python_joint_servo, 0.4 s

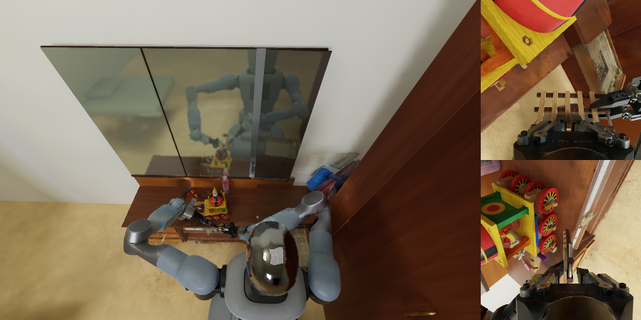R joints 25 76 -93 113 -133 30 -20, 347 211 133, 33 69 -65, -77 -20 -60, 26. L joints -21 -24 89 -77 -78 32 66, 368 248 108, -17 -79 -59, -48 -45 75, 8. Camera -124 76 1340, 66 2 -75, 3 -100 0
right.servo_j([0.441, 1.332, -1.620, 1.969, -2.325, 0.527, -0.357])
right.gripper.move(0.026)
left.servo_j([-0.366, -0.421, 1.550, -1.337, -1.364, 0.562, 1.150])
left.gripper.move(0.008)

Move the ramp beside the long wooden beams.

right.servo_j([0.483, 1.263, -1.620, 2.072, -2.319, 0.551, -0.366])
right.gripper.move(0.027)
left.servo_j([-0.368, -0.412, 1.550, -1.339, -1.364, 0.562, 1.149])
left.gripper.move(0.000)
